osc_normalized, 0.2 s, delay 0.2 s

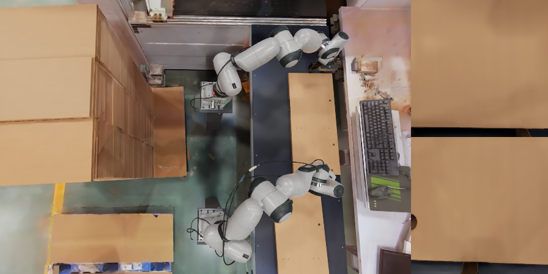R 585 -120 14, -1 20 -98, 100 3 -1, 2. L 697 645 3, 0 -21 -98, -100 0 0, 84. Camera -114 -91 1513, 0 15 -99, 100 2 0

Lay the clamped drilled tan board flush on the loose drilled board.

[-0.128, 0.019, -0.006, 0.000, 0.002, -0.039, 0.95, -0.001, -0.008, 0.002, 0.000, -0.002, -0.034, -0.88]
